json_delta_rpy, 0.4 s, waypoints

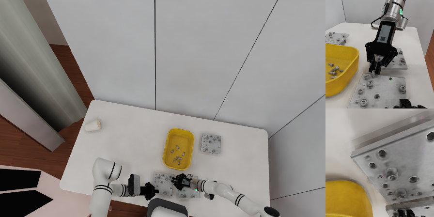R 286 -44 50, 19 70 -69, -97 26 0, 9. L 217 43 54, 14 -80 -58, -99 -17 0, 0. Camera 47 24 1359, 46 3 -89, 11 -99 2

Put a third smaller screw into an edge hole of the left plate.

{"right": {"position": {"x": -0.4, "y": 0.1, "z": 0.1}, "grip": 0.35}, "left": {"position": {"x": 0.6, "y": 2.6, "z": -2.7}, "rotation": {"roll": 0.7, "pitch": 0.1, "yaw": 0.2}}}
